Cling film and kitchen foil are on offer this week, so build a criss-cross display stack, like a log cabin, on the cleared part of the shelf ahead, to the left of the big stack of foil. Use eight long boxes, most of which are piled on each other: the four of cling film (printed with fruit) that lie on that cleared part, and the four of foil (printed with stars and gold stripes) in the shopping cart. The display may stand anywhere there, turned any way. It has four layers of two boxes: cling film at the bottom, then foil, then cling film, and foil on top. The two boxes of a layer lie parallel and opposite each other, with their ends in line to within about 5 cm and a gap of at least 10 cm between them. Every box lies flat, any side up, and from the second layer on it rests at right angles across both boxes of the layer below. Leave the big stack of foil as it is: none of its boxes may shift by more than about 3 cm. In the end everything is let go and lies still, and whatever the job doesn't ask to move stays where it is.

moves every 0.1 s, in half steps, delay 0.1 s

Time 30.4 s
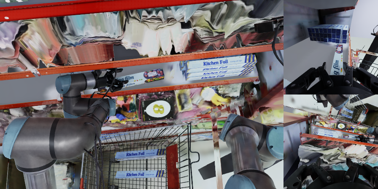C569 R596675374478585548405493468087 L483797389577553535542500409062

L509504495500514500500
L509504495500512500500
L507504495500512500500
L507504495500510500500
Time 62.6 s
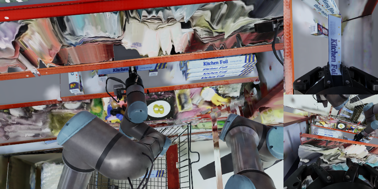C569 R596675374478585548405493468087 L491785400490546588495411546034

L465532729
L452530719502500500490
L443526700
L439522673
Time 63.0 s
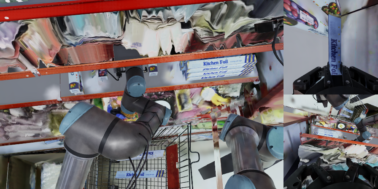C569 R596675374478585548405493468087 L488788427489546588494411546034

L441518641
L453514602
L466510566
L480508538
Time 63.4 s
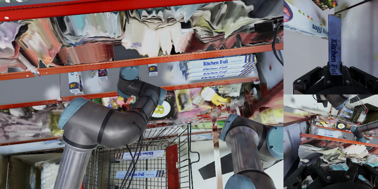C569 R596675374478585548405493468087 L482790445490546588494411545034

L489506519
L495504509
L497504504
hold
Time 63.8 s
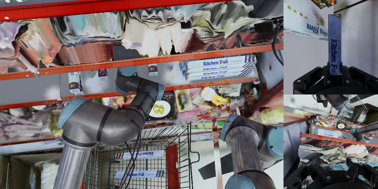C569 R596675374478585548405493468087 L480791449490546588494411545034

hold
hold
hold
hold
hold
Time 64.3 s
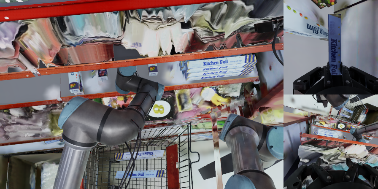C569 R596675374478585548405493468087 L480791449489546588495411545034

L502508498
L500520500
L500530502
L500532502
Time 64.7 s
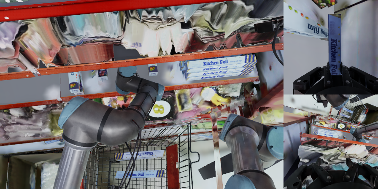C569 R596675374478585548405493468087 L480792448490546588495411545034

L500524502
L500516502500500500540
L500510502500500500540
L500506502500500500540
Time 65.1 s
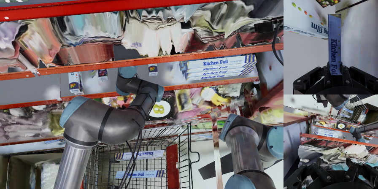C569 R596675374478585548405493468087 L480795448490546588495411545034

L500506502500500500540
L500506502500500500540
L500504502500500500538
L500504500500500500523
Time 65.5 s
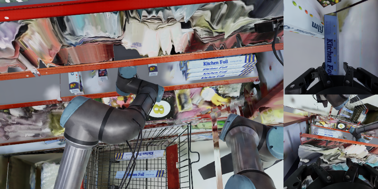C569 R596675374478585548405493468087 L480796449490546588495411545070

L500502500500500500514
L500498488500500500514
L501496476500500500508
L503494466
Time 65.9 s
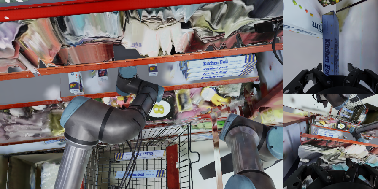C569 R596675374478585548405493468087 L480796448490546588495411545088

L505488462
L507458436514500502480
L511428411528500502480
L509432423528500502481
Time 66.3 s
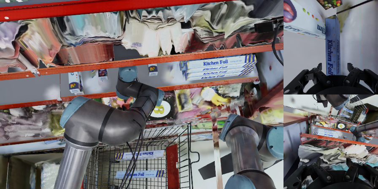C569 R596675374478585548405493468087 L480795443489544589495410544087

L507444440522500503490
L503464464514500502487
L503478480508500501500
L501486490
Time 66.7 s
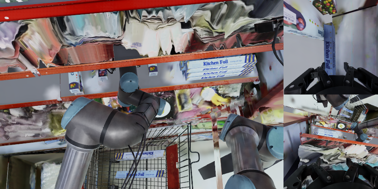C569 R596675374478585548405493468087 L481789436489535593496406535068

L501490494
L500494498
hold
hold
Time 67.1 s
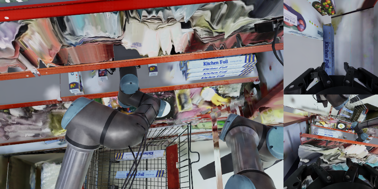C569 R596675374478585548405493468087 L481787435489534593496406534068

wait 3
L507502493
L521504467496500499500
L543506427494500497500
L564508380492500497500
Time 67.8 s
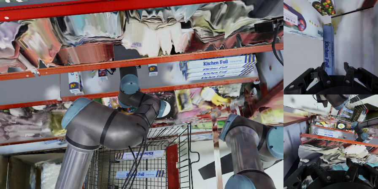C569 R596675374478585548405493468087 L482788434489534593496406534068

L577506331492500497500
L579504289492500497500
L569498257492500497500
L552490239492500499500
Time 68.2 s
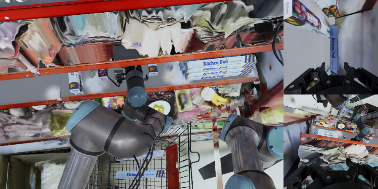C569 R596675374478585548405493468087 L491788415490538592495407537068

L531490296
L513484298
L497480308
L485476312
